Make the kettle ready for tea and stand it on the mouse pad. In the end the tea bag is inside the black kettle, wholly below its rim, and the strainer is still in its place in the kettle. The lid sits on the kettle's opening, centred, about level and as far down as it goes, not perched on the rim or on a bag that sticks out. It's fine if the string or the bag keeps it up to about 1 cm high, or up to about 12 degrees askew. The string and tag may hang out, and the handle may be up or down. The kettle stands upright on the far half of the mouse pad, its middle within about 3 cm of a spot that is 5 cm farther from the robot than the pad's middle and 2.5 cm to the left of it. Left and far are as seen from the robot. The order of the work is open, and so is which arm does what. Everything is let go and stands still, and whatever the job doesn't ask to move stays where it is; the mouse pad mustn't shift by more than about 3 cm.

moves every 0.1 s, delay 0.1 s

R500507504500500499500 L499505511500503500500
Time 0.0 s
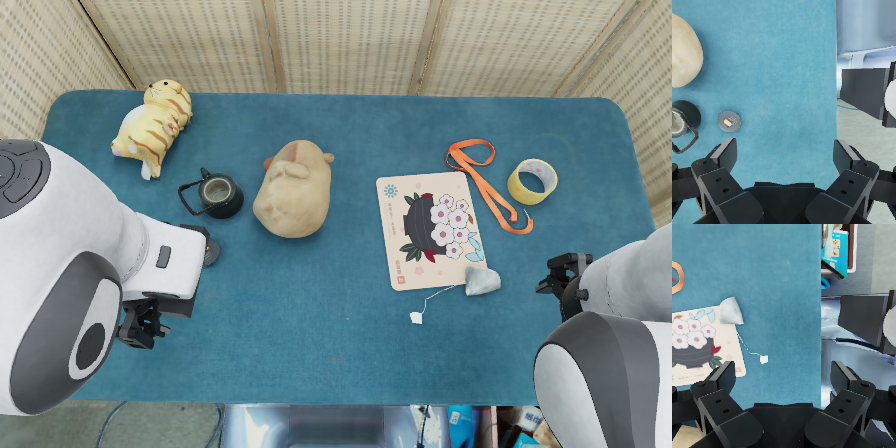C568 R575645271501600500492500400085e565560154 L451645281499600500489500401085e440561164

R501514508500501497500 L497510521500506500500
R501519511500501496485 L496515532499508500500
R501517511500500497485 L495515534499509500500
R502513509500500498488 L496512532500508500500
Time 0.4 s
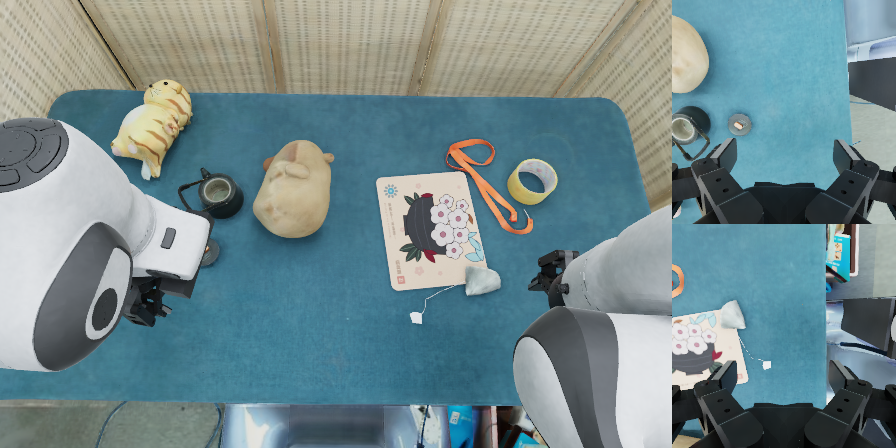C568 R575650274504600500492500400077e564558158 L450650290499600500480500402085e440557174

R502515510499501497500 L496513530500508500500
R501519511499501496500 L496514531500509500500
R501521513500501495500 L496515533500509500500
R502520513500501495500 L495515534500508500500
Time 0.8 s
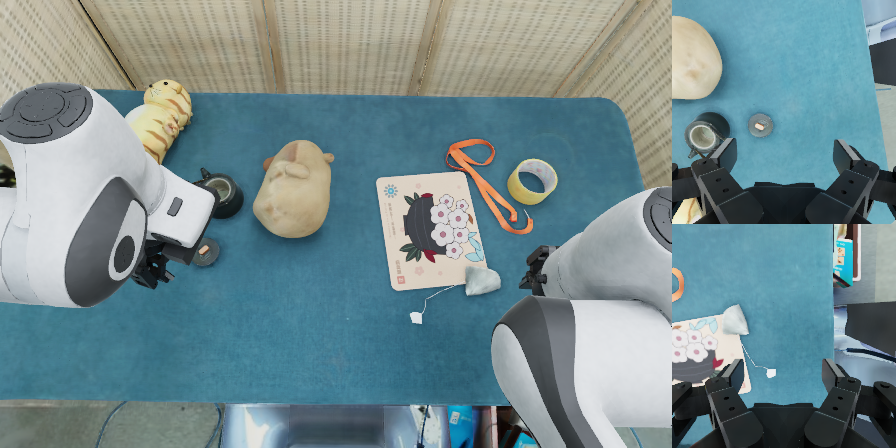C568 R575657278508600499491499400070e564556165 L448655303499600500467500405085e441553189

R502520512500501496500 L496515533500509500500
R501520513500501496500 L496515532500509500500
R502520514500501496500 L496517532499508499500
R501520513500501496500 L496518531499509499500
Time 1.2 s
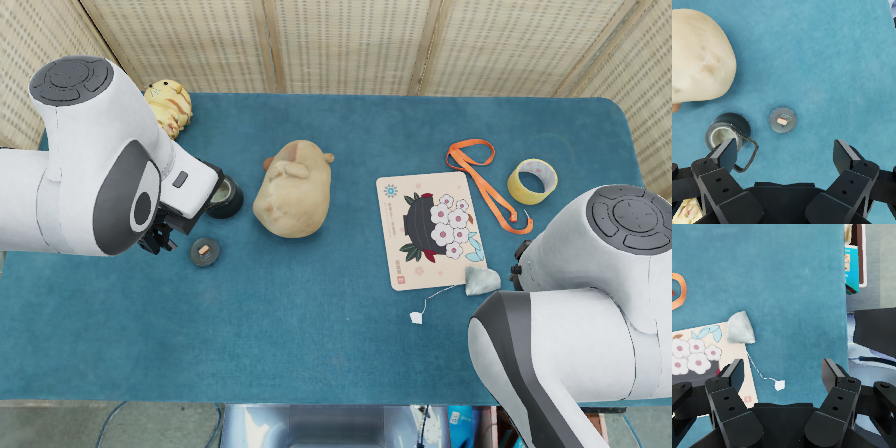C568 R576664282513599499490500401070e564554174 L447661315499600500457500410085e442553204

R501520513500500496500 L497518532500509499500
R502519513500500496500 L498519531500508500500
R502519513499501496500 L497520529500509500500
R502520514499501496500 L496522529500509500500
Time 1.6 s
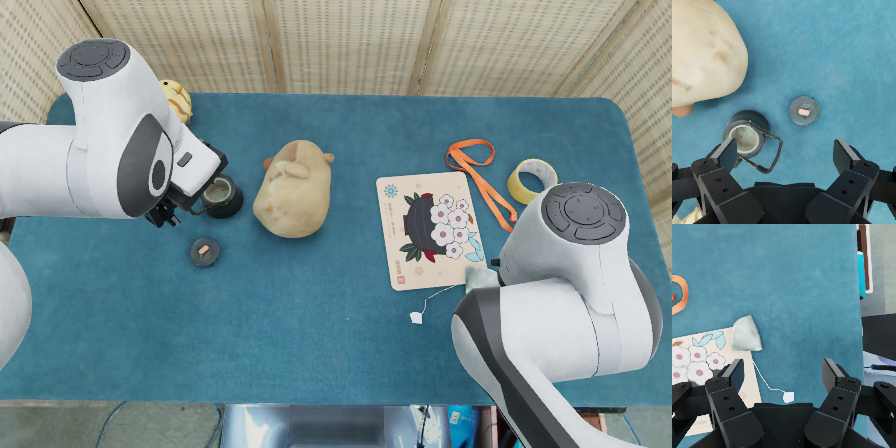C568 R576673288519598498489500401070e564553186 L445669328499600500444500417085e443555221

R501521514500501496500 L497524528500508499500
R501520514500501496500 L497525526499509499500
R501519513500501495500 L497525526500509499500
R501520514500501495500 L497526525500508499500
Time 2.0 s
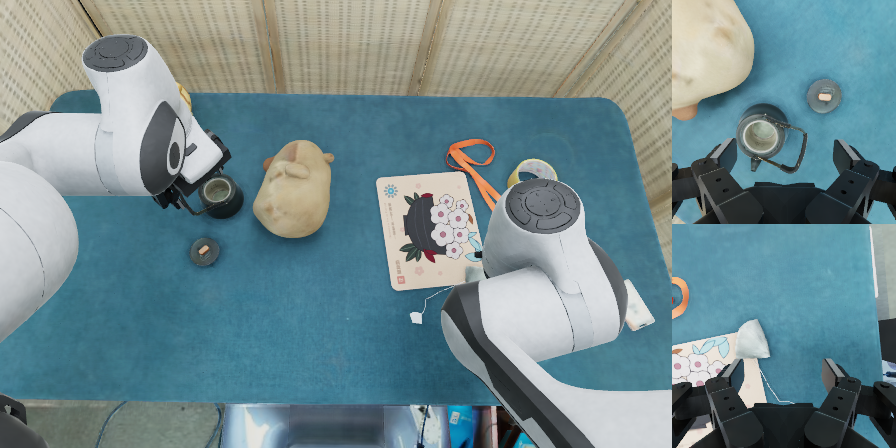C568 R577682292524597496488499401070e565553198 L444680339499600500433499425085e444560234

R501523515500500495500 L498528523500508500500
R502520513500500496500 L499525519500508500500
R502520514500501496500 L499519516500506500500
R501519513500501496500 L499513512500504499500
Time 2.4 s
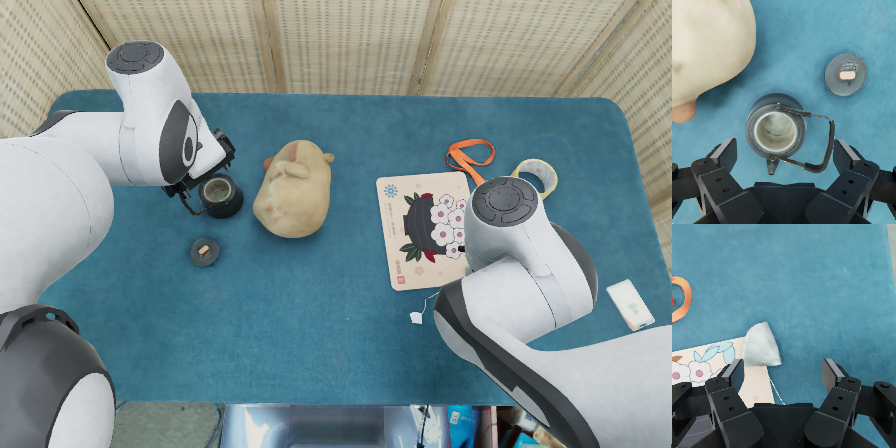C568 R577691298530595496487500401070e567556210 L443690348499600500425499434085e445567246

R500519512500501496500 L498510511500504499500
R500511508 L500508506
R501507507 L501505503
R502507506500500498500 L501503502
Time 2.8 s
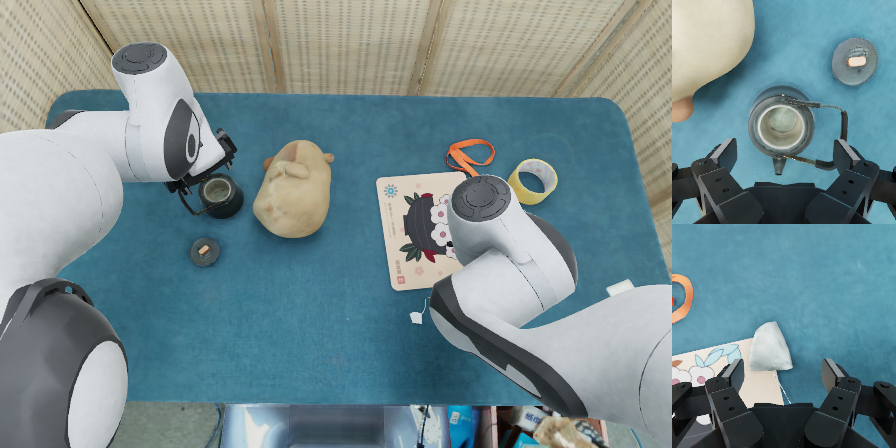C568 R577697301533594495486500401070e568559218 L443694351500600500422500437085e445570250

R501511507 L500503503500501500500
R500510506 L500504503
R501506505500500498500 L500503503
R501505505 L500503502
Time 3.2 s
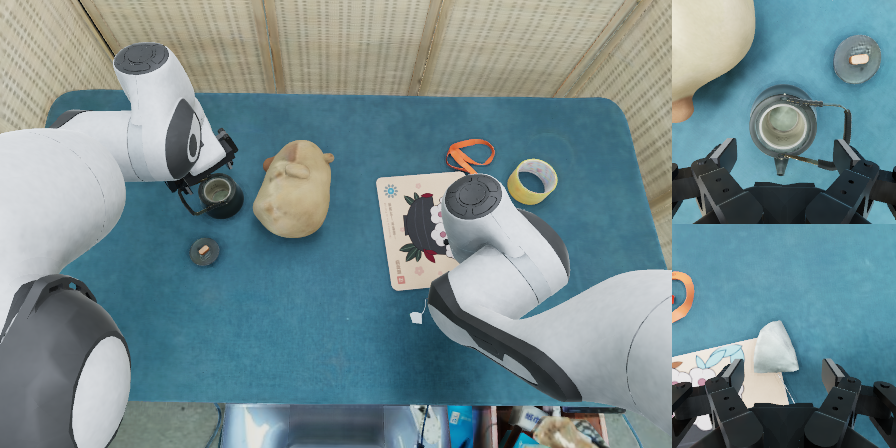C568 R578700303535594495486500401070e569560222 L443695352500600500422500438085e445570250

R500507505 L500503502500501500500
R500507505500501499500 L500504503
R502504503 L500502502
hold
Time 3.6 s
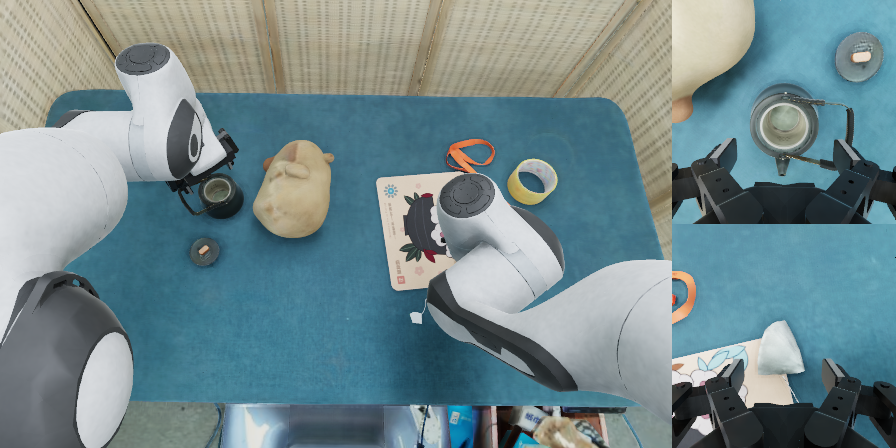C568 R578702305536593495485500401070e569562225 L443696352500600500421500438085e445571251

hold
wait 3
L501510499500503500500
L502519498500505500500
R503508500500499500500 L501527499500504500500
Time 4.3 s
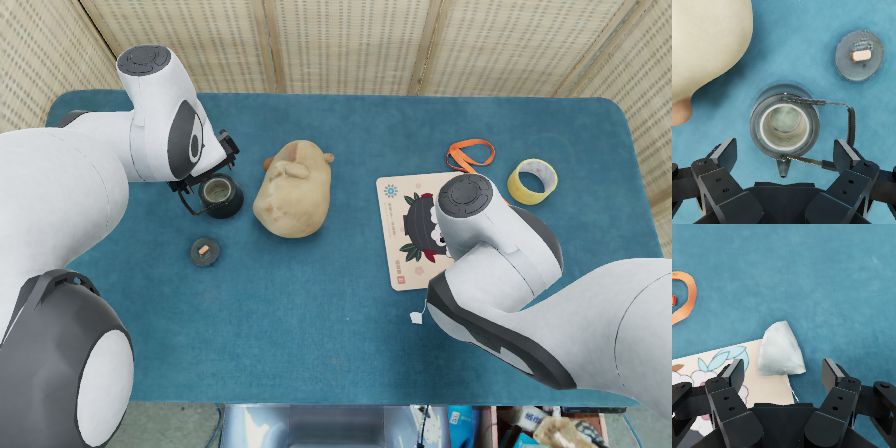C568 R578703305537593495485500401070e569562226 L443698352500600500420500440085e445572252

R506517500500498500500 L500527500
R507527500500497500500 L500519501
R507529501500497500500 L500514501
R504523502 L500509501
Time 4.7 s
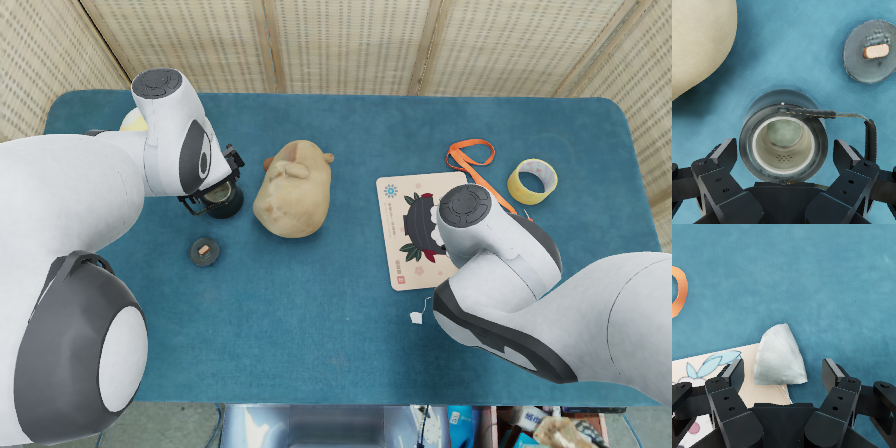C568 R580710304537593495488499401070e570565230 L443707352500600500418500443085e445576256

R501517502 L500507501
R499511501 L500505501
R499509501 L501503501
R500505501501499501460 L500501501500500500460
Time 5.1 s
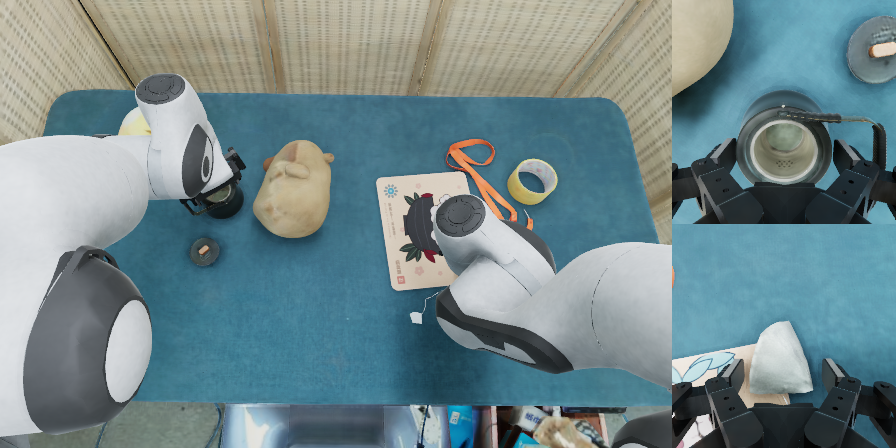C568 R581716305538593495489500401070e571568235 L443710352500600500418500443085e445577258

R500503501501499501460 L500501501500500500460
R500501500500500500460 L500501501500500500460
R500500499500500500460 L500501500500500500460
R499500500500500500460 L500501500500500500460
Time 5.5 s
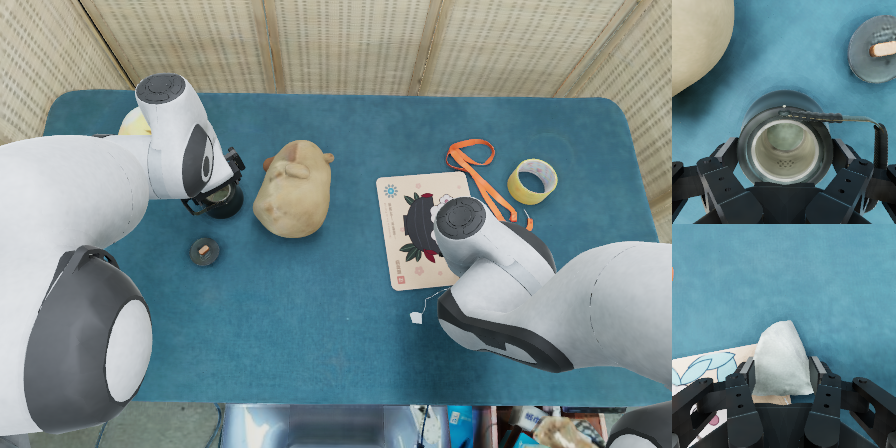C568 R581717305537593496490500401042e571569236 L443710352500600500418500443080e445577258

R499500500500500500462 L500501500500500500460
R500500500500500500465
R500500500500500500465
R500500500500500500465
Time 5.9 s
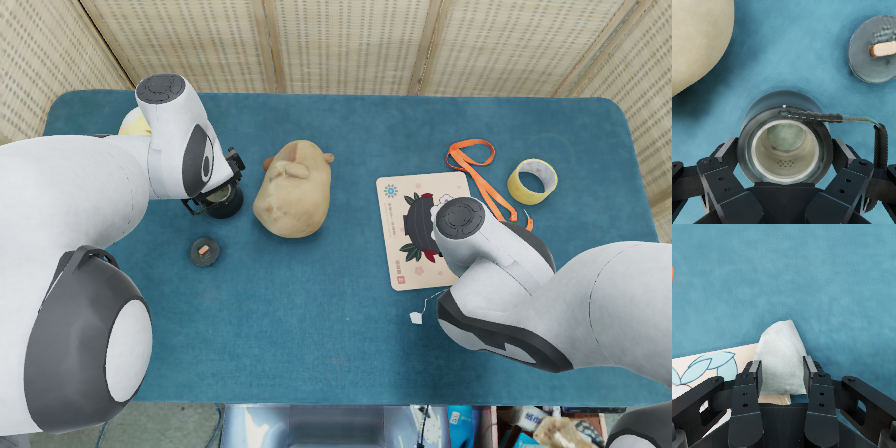C568 R581717305537593496490500401035e571568236 L443710352500600500418500443080e445577257

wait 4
R500495500 L500491500
R500490500500501501490 L500480500
R500487499 L500472487500496500490
R500488498500500502490 L499469474500493500490
R499492498 L499477468500494500490
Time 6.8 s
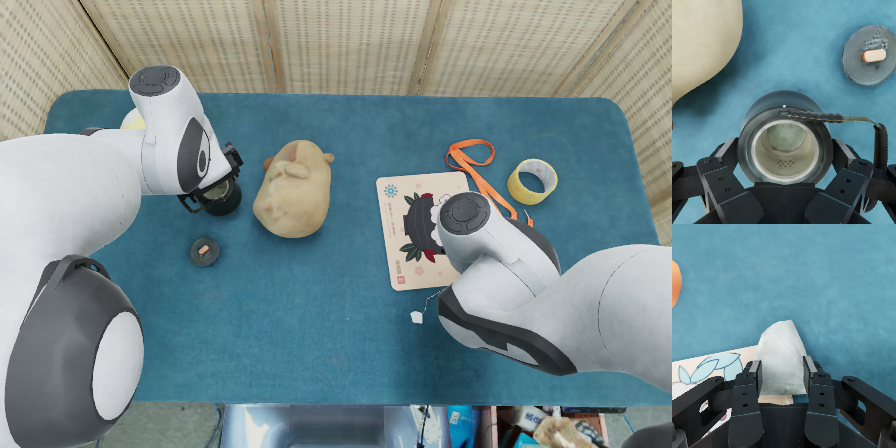C568 R581714305537593496489501401035e571567234 L443705351500600500419500441080e445574255

R499494498500501504490 L501488468501494500490
R499494499501502505490 L502494468501494500490
R500493499501502506490 L503497462500494500490
R500494498501501504490 L502495473501496500490
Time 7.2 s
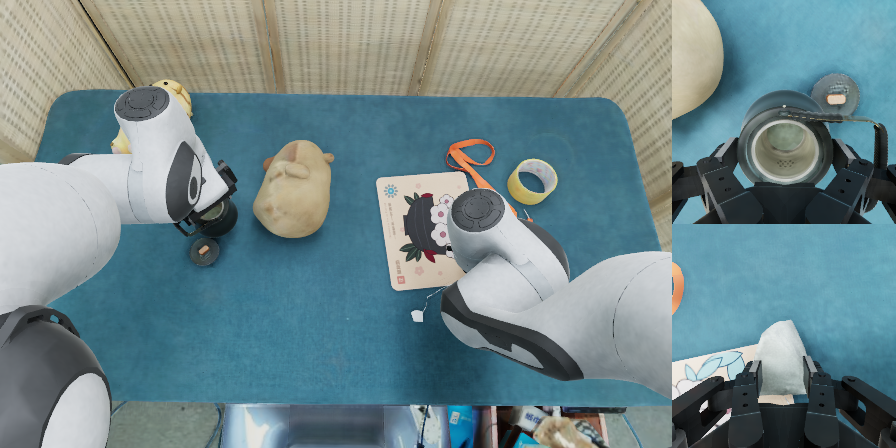C568 R581711305532595497487501401035e572565231 L443700336500600499426499433080e445566244

R499495498500501504490 L504494476501496500490
R498495499501502505490 L508495472501494500490
R499493499501502506490 L510496463500493500490
R500494499501501505490 L507494474501496500490
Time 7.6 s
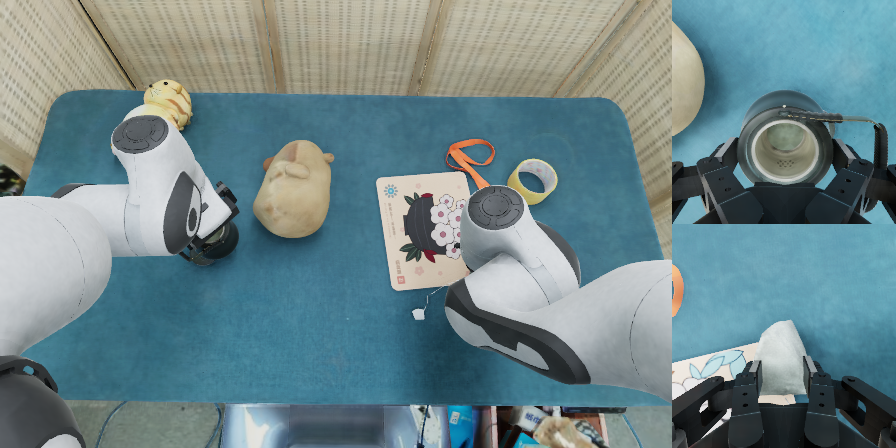C568 R581709305527596498485502401035e573564228 L445700326500600499430499428080e445562238

R499495498501501505490 L509495478501496501490
R498495499501502505490 L514496476501494501490
R500493499501502506490 L521497467500494500490
R500494499501501504490 L514495477501496500490
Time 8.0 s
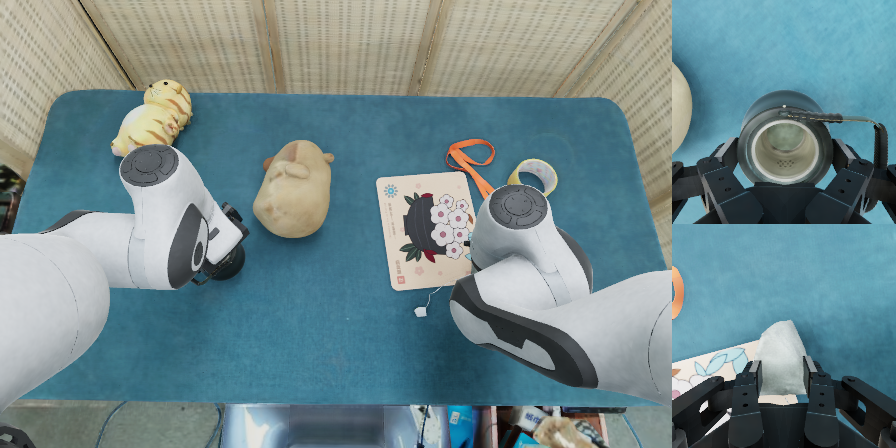C568 R581707305520598499482503402035e574562225 L450700313500600499437499422080e445558229

R499495499501501504490 L516495484501496500490
R498495498501502505490 L523496484501494500490
R499492498501502506490 L533497477500494500490
R501494498501501504490 L522496484501496500490
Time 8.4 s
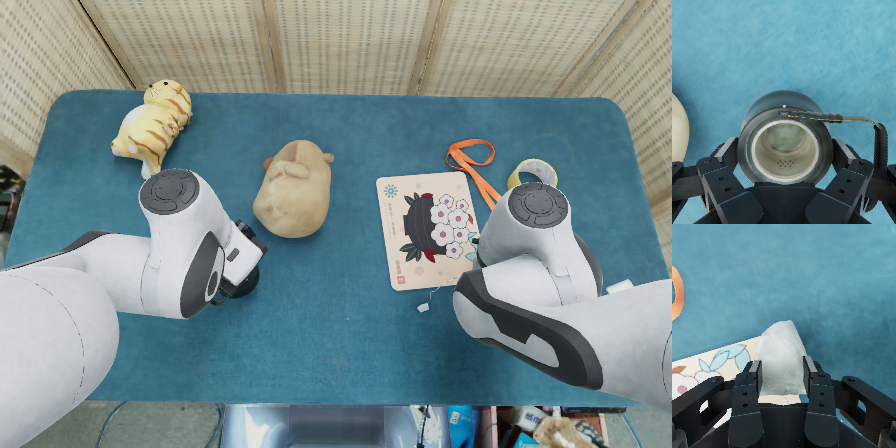C568 R581704305514599500479503402035e574561223 L459700304500600499443500418080e446556224

R499495498501501504490 L520496492501496500490
R498495499502502505490 L526496495501494500490
R501492498502502506490 L538497491500494500490
R501494497501501504490 L527497493500496500490
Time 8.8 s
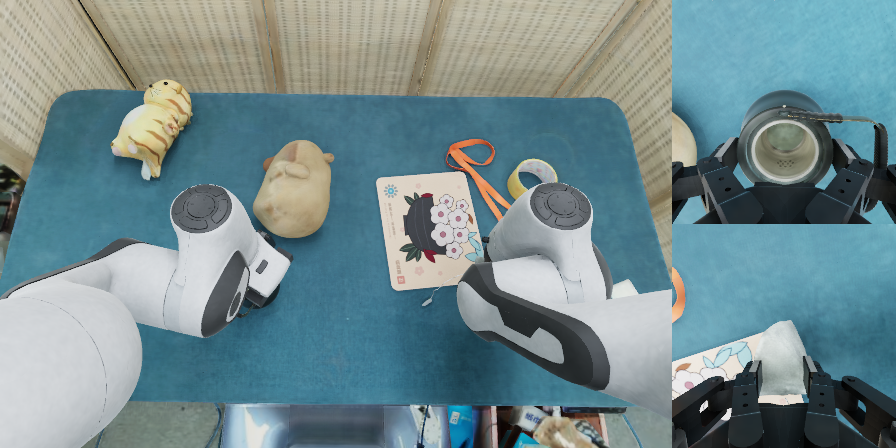C568 R581702305508600502476504403035e574560220 L470700300500600500449500414080e448556221

R499496498501501505490 L522497499500495500490
R498495499501501505490 L526497504500494500490
R501493498502502506490 L539497504500494500490
R501494497501501504490 L528497502500496501490
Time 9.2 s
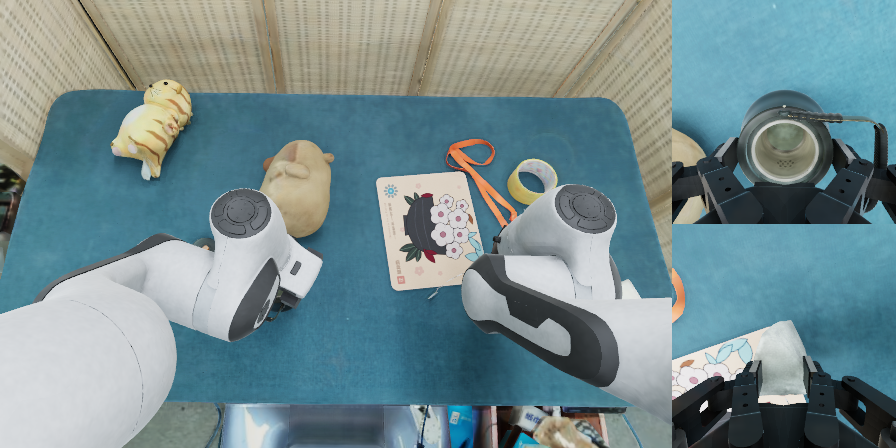C568 R581700304501600504474504404035e574559218 L481700299501600500455500410080e451556222

R499496497501501504490 L521497506500496501490
R500495498501502505490 L524497510500494501490
R501493497502502506490 L537497512500494500490
R501494497501501504490 L528497507500496500490
